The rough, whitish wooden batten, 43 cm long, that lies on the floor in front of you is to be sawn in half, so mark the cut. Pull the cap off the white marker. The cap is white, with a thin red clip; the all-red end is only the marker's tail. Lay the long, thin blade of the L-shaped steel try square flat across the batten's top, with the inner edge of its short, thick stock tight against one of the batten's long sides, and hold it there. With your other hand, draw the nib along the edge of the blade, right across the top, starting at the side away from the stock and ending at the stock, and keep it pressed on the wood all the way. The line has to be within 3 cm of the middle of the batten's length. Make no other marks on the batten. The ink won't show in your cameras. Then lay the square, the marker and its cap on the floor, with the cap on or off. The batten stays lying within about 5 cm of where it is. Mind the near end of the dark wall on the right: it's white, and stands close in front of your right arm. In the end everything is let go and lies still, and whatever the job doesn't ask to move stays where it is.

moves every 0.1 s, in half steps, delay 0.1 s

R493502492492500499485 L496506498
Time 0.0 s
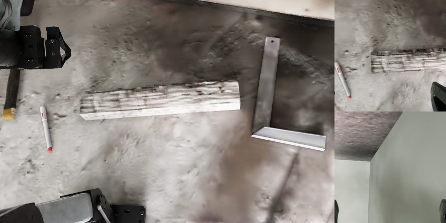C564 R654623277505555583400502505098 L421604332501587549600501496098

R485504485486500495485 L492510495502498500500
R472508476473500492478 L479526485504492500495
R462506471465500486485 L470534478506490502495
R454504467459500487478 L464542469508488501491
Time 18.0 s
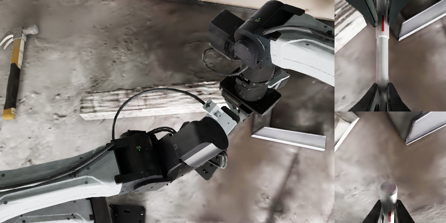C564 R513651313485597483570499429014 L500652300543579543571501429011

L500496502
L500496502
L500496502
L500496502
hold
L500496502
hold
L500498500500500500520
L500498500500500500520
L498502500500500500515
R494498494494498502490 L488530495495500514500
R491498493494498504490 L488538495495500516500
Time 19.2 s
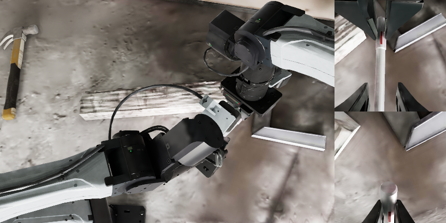C564 R514652314487598486570499428014 L502647301549574546571497429030

R490496495494498506490 L490534495495500514500
R492490497496498506490 L494520496498500506500
R492490497498498506490 L496514498502500500500
R492492499 L496512498509500491500
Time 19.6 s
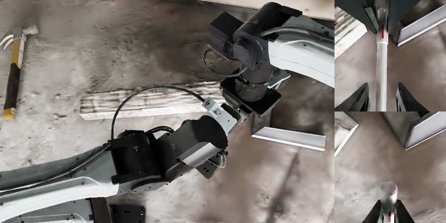C564 R513652314487598484570498428014 L501650300545577545571500430030

R494492500 L494512498515500485500
R496492502 L488512499523500482500
R498492502 L488508501526498478500
R498494502 L486512501529498480500
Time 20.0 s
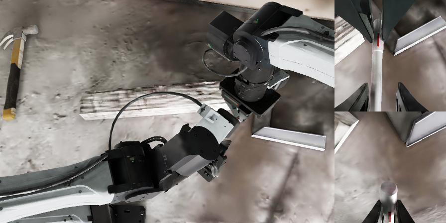C564 R513652313485598483570498429014 L503650300554566551570497429030

R500496500 L484514503529498480500
R500496502 L482514503531498482500
L480516503531498482500
L480518503527496486500
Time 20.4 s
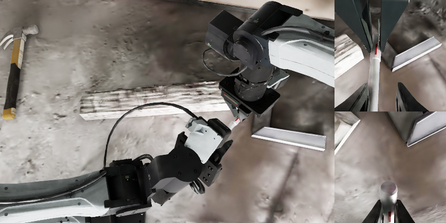C564 R513652313485598484570499429014 L504649301565546561570496429030

L480520503525496490500
L484526503518498497500
L484528501512498503500
L486524499509500507500
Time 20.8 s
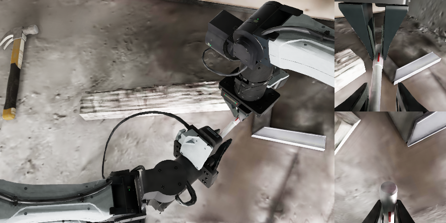C564 R513652313485598484570499429014 L504649301568530567571496429030

L488518499504500506500
L490516499502500506500
L490516497
L490516497
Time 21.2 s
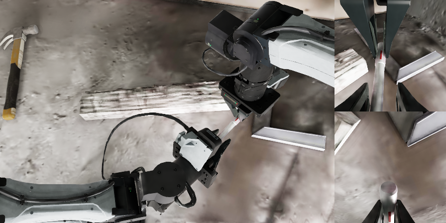C564 R513652313485598484570499429014 L503650302568529568571499430030

L494512498
L496504498
L498502500
hold
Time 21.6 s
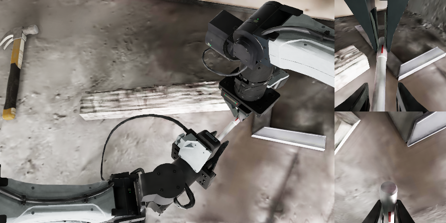C564 R513652313485598484570499429014 L502651301567530568571500430030

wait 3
L498500500
L496502500
L496504500500500500492
L496502498500500498492
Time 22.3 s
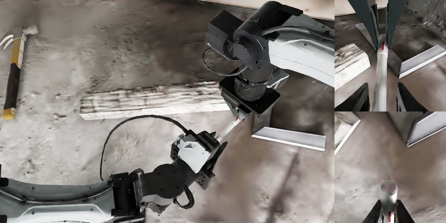C564 R513652313485598484570499429014 L501652301567531568571501430028

L498500500500500498474
L498500500500500498478
L500498500500500498490
L500498500500500498490
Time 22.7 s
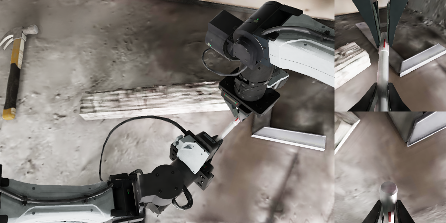C564 R513652313485598484570499429014 L501653301567531568571501430011

L500498500500500498490
R500498502
R502498502
R506500506 L498498498
R511500511 L496498496
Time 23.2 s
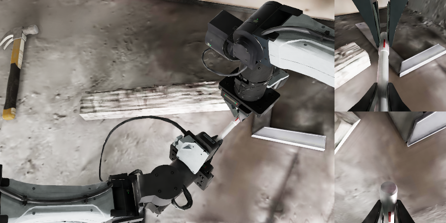C564 R513652313485598484571499429014 L501653301567530568571500429011

R517500517 L496498496
R524500522 L494498494
R532502530 L491500493
R539502535 L491502491
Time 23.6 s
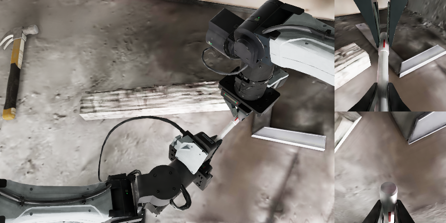C564 R512651313483597482571499429014 L500652301567530568571500429011

R543506537504500494490 L491504491
R547510543505502490490 L491508489
R551514546509502487490 L491510489
R558518552509502485490 L489514489
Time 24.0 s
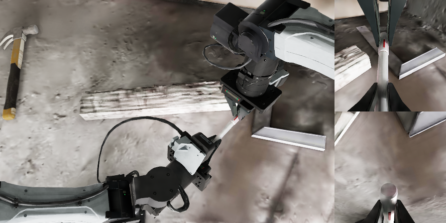C564 R512649313478595478572500430014 L500650300568528568571499430011

R560522556511504483490 L489516489
R564522558513504481490 L489516489498502506490
R568526559514504477490 L489520487498502506490
R547522541511502481490 L493516492498502506490
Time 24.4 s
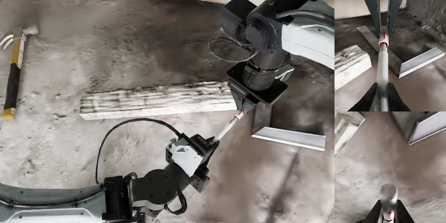C564 R516649317478596480570501429014 L499651299568528568571500430011

R521518517503498488490 L498510496
R511518507499498492490 L500506498
R506518504498498494490 L500504498
R504520504498498494490 L500504498
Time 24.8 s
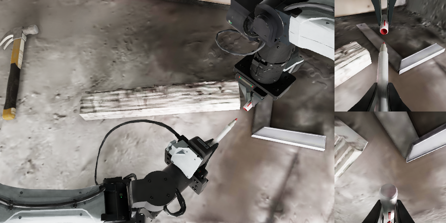C564 R520649321482597484570501428014 L498652299568529568571500429011

R504520502498498494490
R504518502498498494490
R502518502
R502514500
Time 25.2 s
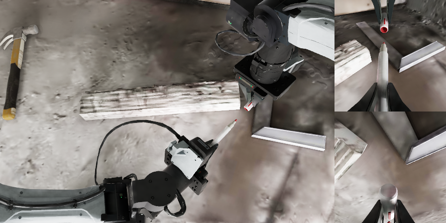C564 R520650321484597484570500429014 L498653299567530567570501429011

R502508500
hold
hold
L494496504498498500490
L487492509496498502490
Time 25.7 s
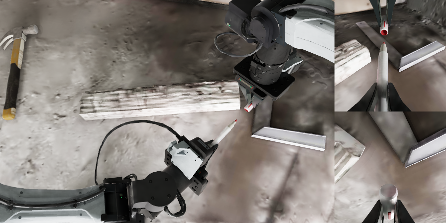C564 R520651321485597483571499429014 L498653299567531567570501429011

R500502494500496500490 L470482522492496503490
R501504490500492500490 L458470533488496503490
R502510478500482498490 L453454540484498501490
R506514468500474498490 L457442539482502499490
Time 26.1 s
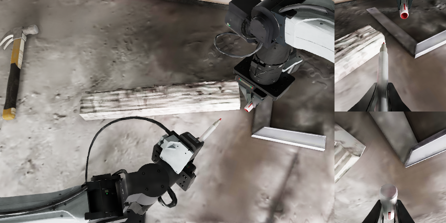C564 R520651321485597483572499430014 L489655302560541569574504433011

R508514465500474498490 L476444528488506495490
R507510459504468500490 L480448524488510497490
R507506455506462502490 L468456526486512505490
R507500457506464502490 L474456524490512503490
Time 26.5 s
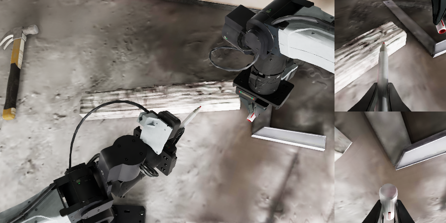C564 R521656316490597479581496441014 L478651309554551567578500438011

R505498460506462504490 L476446524492514501490
R507500457508458503490 L468452524490514505490
R507500459506464502490 L474454524494514502490
R509500457506462502490 L474454526492516505490
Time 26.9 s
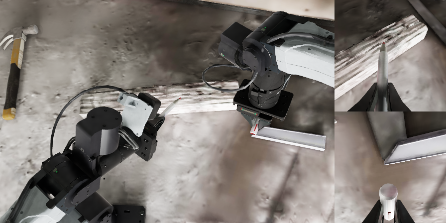C564 R522658310495598479591496458014 L468647315548559565581498441011

R509502455508458501490 L464460529488516507490
R509500461506464502490 L472460526494514504490
R507502459506460504490 L470460526496516504490
R509506457506458504490 L458464525494514506490
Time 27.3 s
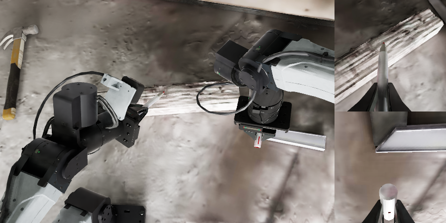C564 R522660303499598479597495476014 L460644319544568559582497443011

R509502461506464502490 L466466527498514504490
R509502459506462502490 L464468527500514506490
R509506457506460504490 L452468526497514508490
R509504463506466504490 L462470525500512506490
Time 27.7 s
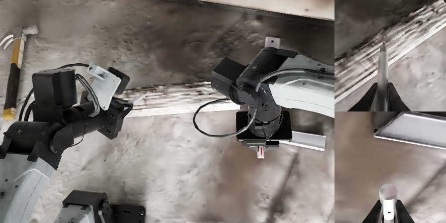C564 R523663297504598481600495496014 L450643321540576552583496444011

R506510468504468504490 L456470529500512506490
R502516472504470504490 L452474528496512506490
R502516472504476502490 L456470531502510506490
R500520476502478502490 L462472529504510506490
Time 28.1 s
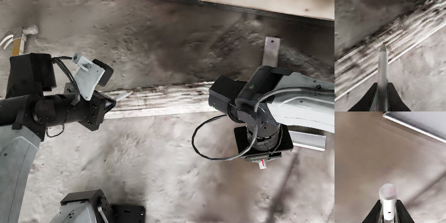C564 R523666293506598482599496512014 L441642324535582546583495445011

R499524482502482504490 L466478523502510504490
R499526482502484504490 L466476525502508504490
R503522484500488500490 L478478522504508502490
R503520484498490500490 L485480519506508502490
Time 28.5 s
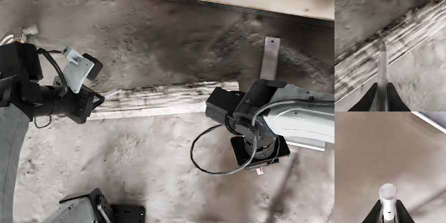C564 R521670291506599485598498521014 L435641326533585542583496444011

R503522486498492500490 L489480517506506500490
R505526484498492498490 L491482515506504500490
R505528484498492496490 L491484515506504500490
R505526484496494498490 L491484515506504498490
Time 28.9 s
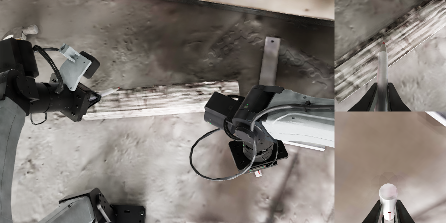C564 R520672290505599485597499525014 L433641327532585541582497443011

R505526486498494498490 L493484515
R505524486496494498490 L495484512506502498490
R507520485496496496490 L499484512506502498490
R509514487 L499482512506502498490
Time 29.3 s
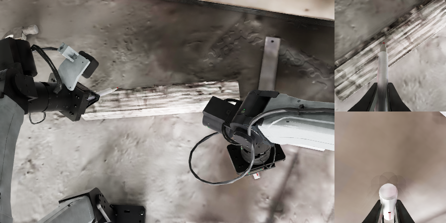C564 R520674290505599486596499528014 L432641327531586541582497443011

R509512487 L499482512506502498490
R509512487 L499484512506502498490
R509512487 L499488508
R509512487 L502494506
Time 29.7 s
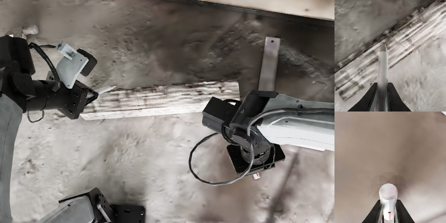C564 R520675290505599485596499528014 L432639328531585542582498443011

R509512487 L502494504
R509510487 L502498502
R509510487
R509510487
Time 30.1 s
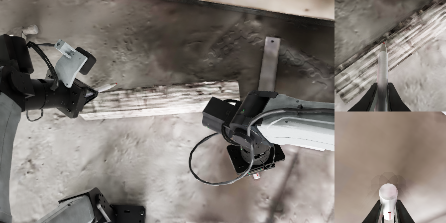C564 R520675290505599486596499528014 L432639329533584543581498442011

R509510487
R509510487
R509510487
R509512487
R509516487
R509518487
R509520487
R509520487496498496519
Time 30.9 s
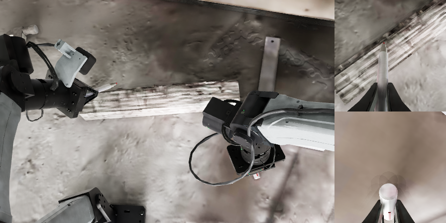C564 R520675290505599486596499528014 L432639329533584543581498442011

R509518487496498496519
R509516487496498496515
R498500498
hold
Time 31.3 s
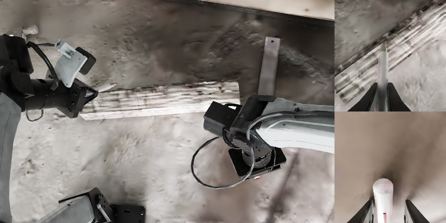C564 R521677288507599485596498529031 L432639329533584543581498442011

hold
R498492498
R498484498
R498462500
R498440502500498504500
R493426515507490514506
R486416529516484523506
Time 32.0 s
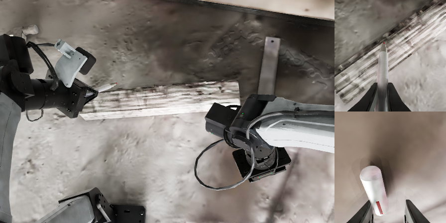C564 R524675286512598481595494530033 L432639329533584543581498442011

R495422536520472529506
R505436544522466528500
R520450549522460526505
R531462544522456522500
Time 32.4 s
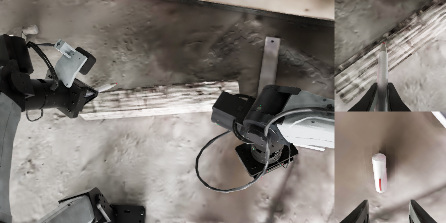C564 R524667290503599489590502543040 L432639329533584543581498442011

R533466540524454522505
R533464538524452522500
R533464538524452522505
R533464540524452522500
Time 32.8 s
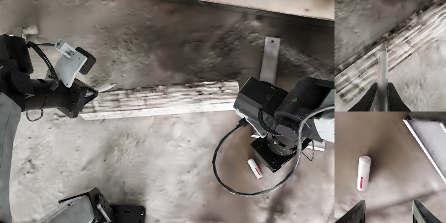C564 R529664295493600498579507561046 L432639329533584543581498442011

R533466536522450522505
R531466534522450522500
R528466530522448524505
R526466528522448526500
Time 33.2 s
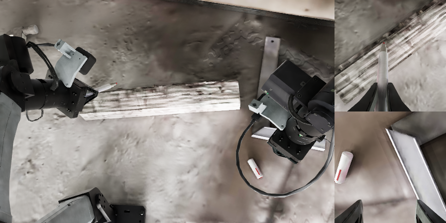C564 R536662301484599505563506578052 L432639329533584543581498442011

R513470517516460521500
R509470513513462519500
R507472514513466519500
R511470517516468521500
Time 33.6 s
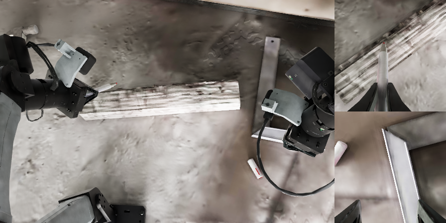C564 R540660305476597507546505589054 L432639329533584543581498442011

R503472512511476517500
R501474510511478517506
R501474510511480515506
R505474512511480517500
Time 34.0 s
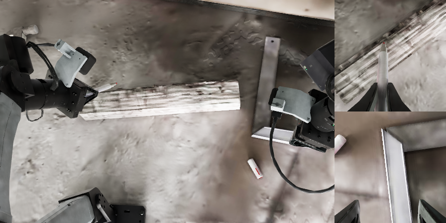C564 R542659307470595507535504594058 L432639329533584543581498442011

R505472512511482517500
R503472510511482515500
R501474508511484515500
R498474506509488513500
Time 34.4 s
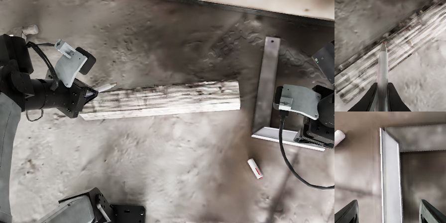C564 R543658308466594507527502596059 L432639329533584543581498442011

R496476504507494512500
R494478502505496510500
R496478502505500510500
R496478502505500510500
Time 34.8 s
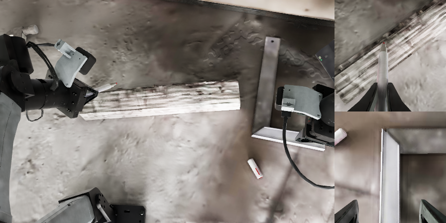C564 R544658308464593507523502597059 L432639329533584543581498442011

R496478502505502510500
R496482502503500508500
R496488502
R498494502
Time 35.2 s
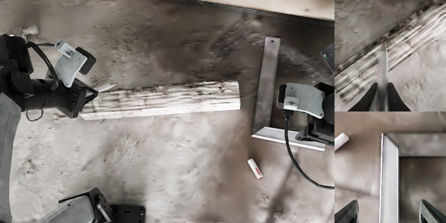C564 R543656309461592508523501597059 L432639329533584543581498442011

R498494502
R500494502
R500496502
R500494504
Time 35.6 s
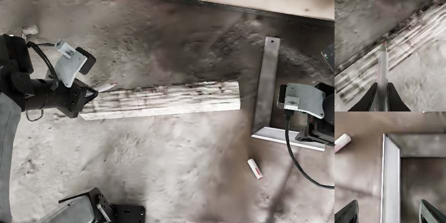C564 R543656308460591508523502597059 L432639329533584543581498442011

R498494504
R498494504
R498494504
R498496504
R500496504
R500498502
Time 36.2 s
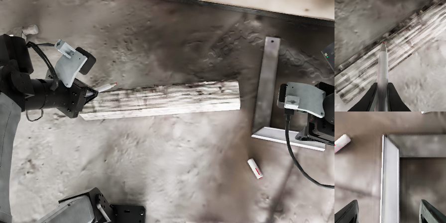C564 R543655309460591508523501597059 L432639329533584543581498442011

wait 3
R502510500
R502518500
R504542498
R509568489
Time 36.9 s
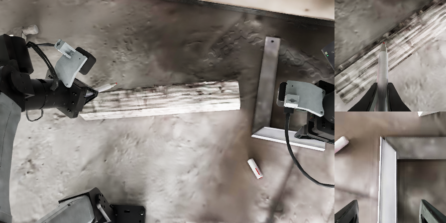C564 R542655310459591510523499597059 L432639329533584543581498442011

R515586479492500497500
R514586477490500495500
R513576479490500495500
R512558477490500495500
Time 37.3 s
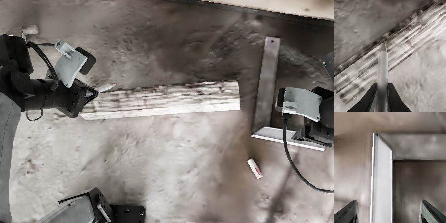C564 R543663311458590513523497597060 L432639329533584543581498442011

R511554479490500495500
R509552483490500497500
R509554481490500495500
R508550477490500495500
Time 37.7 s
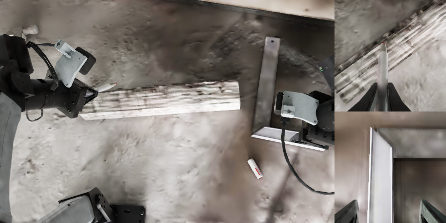C564 R543667311458590513523497597060 L432639329533584543581498442011

R507546479490500497500
R507546479490500497500
R507548479490500495500
R506544477490500495500
